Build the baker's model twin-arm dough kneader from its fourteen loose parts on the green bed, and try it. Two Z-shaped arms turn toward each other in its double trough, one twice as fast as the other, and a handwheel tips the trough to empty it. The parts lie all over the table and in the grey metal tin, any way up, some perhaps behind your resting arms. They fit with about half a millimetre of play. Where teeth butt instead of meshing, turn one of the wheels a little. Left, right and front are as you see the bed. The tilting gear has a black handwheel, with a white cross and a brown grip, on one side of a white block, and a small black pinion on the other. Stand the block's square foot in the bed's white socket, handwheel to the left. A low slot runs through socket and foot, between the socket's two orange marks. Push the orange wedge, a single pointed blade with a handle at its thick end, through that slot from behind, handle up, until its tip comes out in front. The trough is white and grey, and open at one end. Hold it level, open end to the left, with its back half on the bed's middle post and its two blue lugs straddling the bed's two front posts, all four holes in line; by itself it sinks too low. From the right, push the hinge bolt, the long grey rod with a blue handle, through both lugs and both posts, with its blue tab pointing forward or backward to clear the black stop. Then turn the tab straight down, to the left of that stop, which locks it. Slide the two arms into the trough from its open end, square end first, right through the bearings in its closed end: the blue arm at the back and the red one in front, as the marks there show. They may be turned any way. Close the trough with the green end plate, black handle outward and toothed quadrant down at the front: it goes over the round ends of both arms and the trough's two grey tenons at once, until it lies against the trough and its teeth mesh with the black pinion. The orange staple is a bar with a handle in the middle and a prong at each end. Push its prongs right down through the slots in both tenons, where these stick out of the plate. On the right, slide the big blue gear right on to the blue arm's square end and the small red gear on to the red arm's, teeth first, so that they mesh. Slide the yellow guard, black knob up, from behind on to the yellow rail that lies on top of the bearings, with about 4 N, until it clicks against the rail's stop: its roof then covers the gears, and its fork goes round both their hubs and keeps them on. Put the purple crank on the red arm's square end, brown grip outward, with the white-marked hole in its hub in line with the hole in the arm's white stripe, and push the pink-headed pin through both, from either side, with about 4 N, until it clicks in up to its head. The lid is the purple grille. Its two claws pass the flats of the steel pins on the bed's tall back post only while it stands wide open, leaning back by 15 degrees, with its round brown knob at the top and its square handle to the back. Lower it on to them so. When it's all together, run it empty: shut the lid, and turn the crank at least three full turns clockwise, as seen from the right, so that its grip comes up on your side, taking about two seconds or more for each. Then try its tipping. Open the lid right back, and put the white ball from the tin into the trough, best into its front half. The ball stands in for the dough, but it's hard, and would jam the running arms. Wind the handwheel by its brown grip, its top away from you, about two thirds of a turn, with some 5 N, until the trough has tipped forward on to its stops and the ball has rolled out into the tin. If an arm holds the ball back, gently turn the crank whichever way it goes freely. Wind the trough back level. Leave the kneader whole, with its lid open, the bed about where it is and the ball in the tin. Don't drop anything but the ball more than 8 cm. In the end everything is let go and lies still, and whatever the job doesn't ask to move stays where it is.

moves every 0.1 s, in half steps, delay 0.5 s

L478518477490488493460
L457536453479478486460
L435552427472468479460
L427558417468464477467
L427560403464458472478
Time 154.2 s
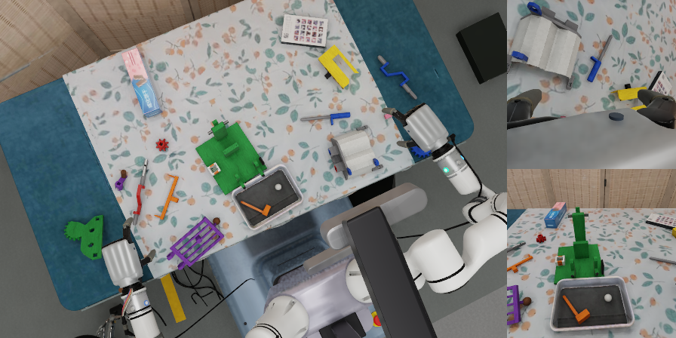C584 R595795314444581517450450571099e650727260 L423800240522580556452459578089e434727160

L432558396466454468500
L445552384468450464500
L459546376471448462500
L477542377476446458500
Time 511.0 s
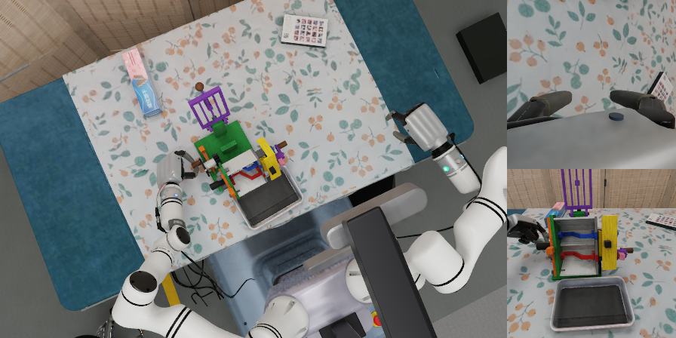C584 R595795314444581516449451571040e639729274 L456830292565574516450526583014e441729214

L498510504
L500510503
L500510503
L500510500
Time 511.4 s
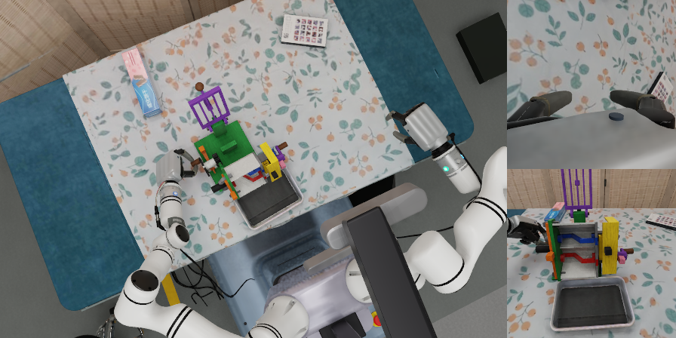C584 R595795314444581516449451571040e639729274 L456831293565574516450526583014e441731214

L500512500
L502512499
L502510499
L502510499
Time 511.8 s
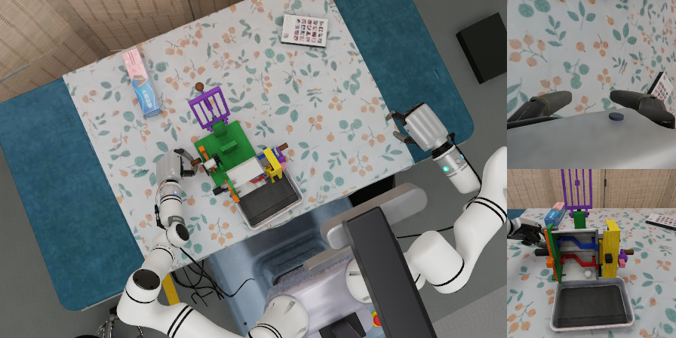C584 R595795314444581516449451571040e639729274 L455833294565574516450526583014e441733214

L503510498
L502506499
hold
hold
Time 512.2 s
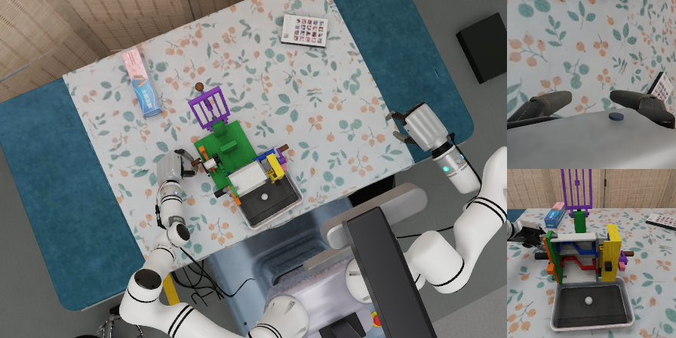C584 R595795314444581516449451571040e639729274 L455836294565574516450526583014e442736214

hold
L500500500500500500514
L498500501500500500511
L500502500500500500508
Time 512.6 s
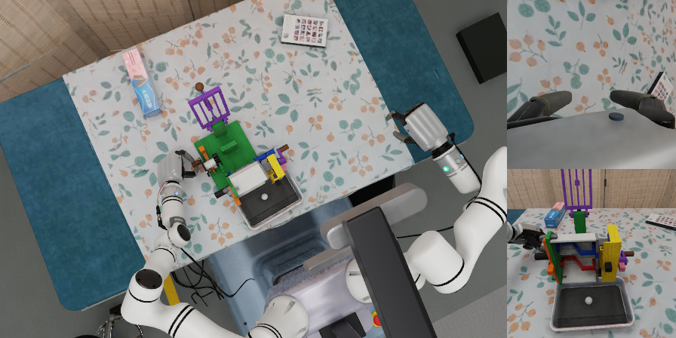C584 R595795314444581516449451571040e639729274 L456837293565574516450526583014e442737214

L503506498
L503504498500500500482
L502502499500500500482
L500500500500500500490
L500500500500500500490
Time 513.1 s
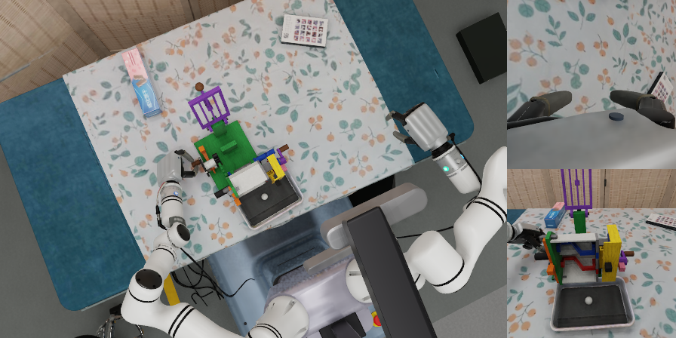C584 R595795314444581516449451571040e639729274 L455837294565574516450526583016e442737214

L500500500500500500491
hold
hold
hold
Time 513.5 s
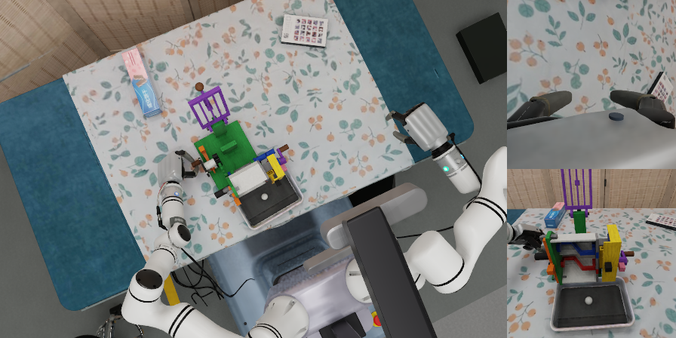C584 R595795314444581516449451571040e639729274 L455838293565574516450526583014e442737214

hold
L500496500
L500490503
L498486504
L498486504
L500488500
L500488500
L502488499
L502486499
L500486497
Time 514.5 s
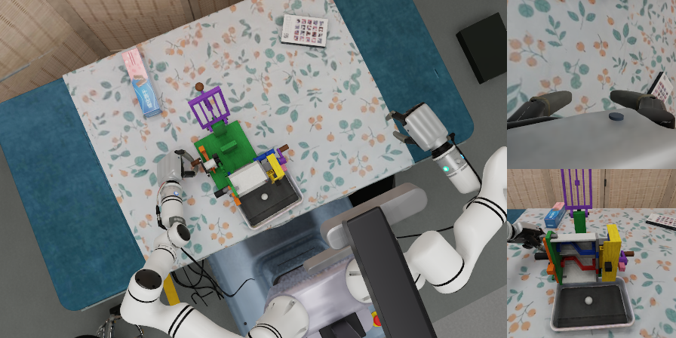C584 R595795314444581516449451571040e639729274 L455835294566574516450526582014e442735214

L500488497
L502492499
hold
hold
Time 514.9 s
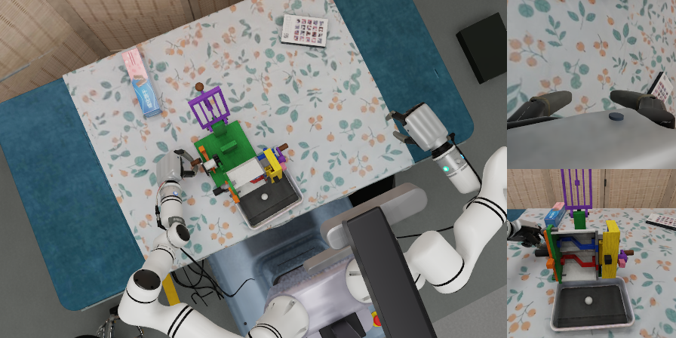C584 R595795314444581516449451571040e639729274 L455834293566574516450527582014e441734214

hold
hold
L502496496
L504492495
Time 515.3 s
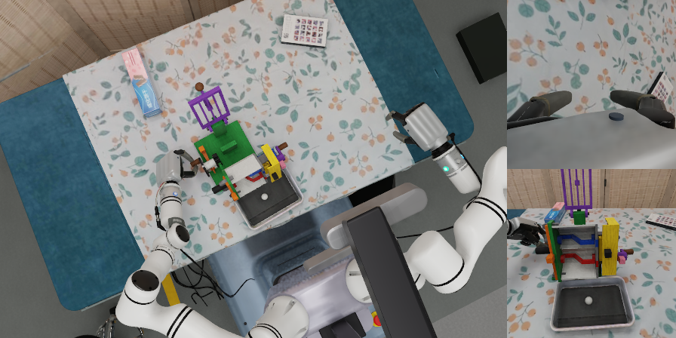C584 R595795314444581516449451571040e639729274 L455832293566574516450526582014e441732214

L502492493
L504492492
L504494492
L504494492
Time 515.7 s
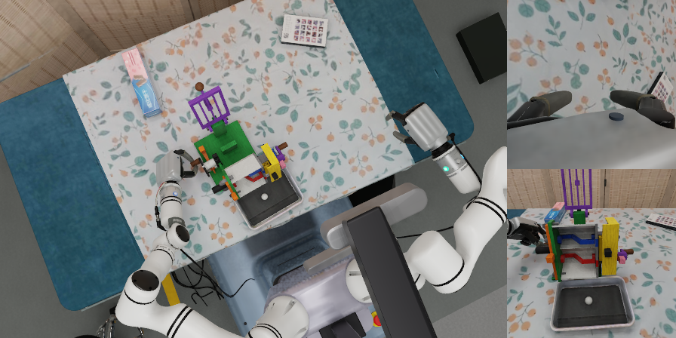C584 R595795314444581516449451571040e639729274 L456832293565574516450526582014e441731214

L506494491
L506494491
L506496491
L506496491
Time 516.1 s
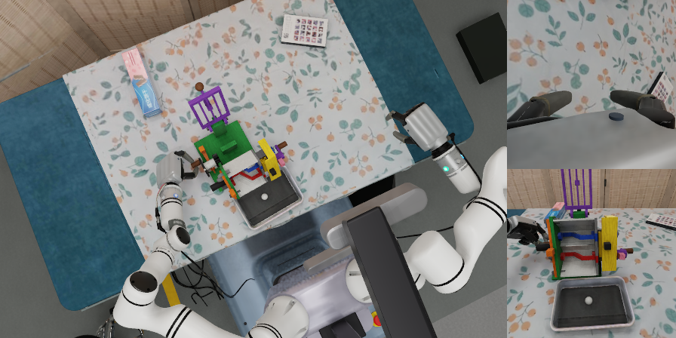C584 R595795314444581516449451571040e639729274 L456830292565574516450526583014e440730214

L506498491
L504500489
L504500489
L506502488
